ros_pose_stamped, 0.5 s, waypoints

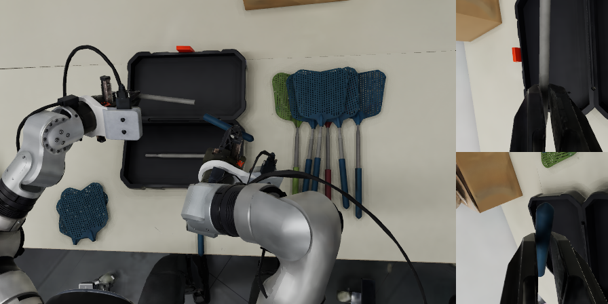R 338 -85 163, 81 -12 -57, -52 28 -81, 12. L 405 90 176, 53 -44 -73, -77 13 -63, 7. Camera 145 -201 864, 22 17 -96, 2 -98 -17
right_pose: {position: {x: 0.3382, y: -0.0846, z: 0.1627}, orientation: {x: -0.509, y: 0.725, z: -0.320, w: 0.336}}
right_gripper: {position: 0.0116}
left_pose: {position: {x: 0.4054, y: 0.0900, z: 0.1764}, orientation: {x: -0.557, y: 0.745, z: -0.357, w: 0.087}}
left_gripper: {position: 0.0067}

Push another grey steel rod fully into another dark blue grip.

right_pose: {position: {x: 0.3509, y: -0.0861, z: 0.1707}, orientation: {x: -0.525, y: 0.696, z: -0.340, w: 0.353}}
right_gripper: {position: 0.0000}
left_pose: {position: {x: 0.3995, y: 0.0788, z: 0.1757}, orientation: {x: -0.553, y: 0.747, z: -0.358, w: 0.091}}
left_gripper: {position: 0.0000}
